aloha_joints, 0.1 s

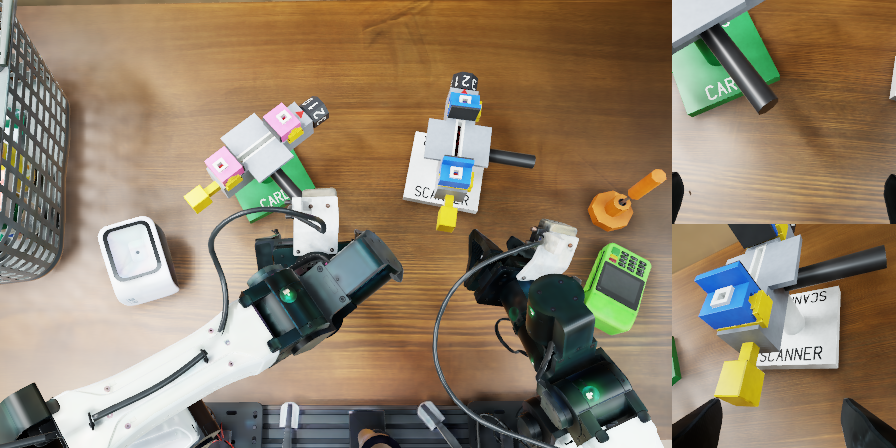R joints 23 29 15 -15 10 33, 244 -180 145, 87 17 -47, -4 -91 -41, 62. L joints -55 75 52 -42 -35 -51, 248 66 156, 67 3 -74, 5 -100 1, 102. Camera 30 32 906, 30 1 -95, 0 -100 -1
[-0.959, 1.307, 0.914, -0.737, -0.606, -0.896, 0.99, 0.397, 0.502, 0.261, -0.256, 0.172, 0.575, 0.61]

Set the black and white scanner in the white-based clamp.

[-0.878, 1.182, 0.805, -0.718, -0.583, -0.810, 1.00, 0.604, 0.636, 0.242, -0.192, 0.520, 0.645, 0.62]
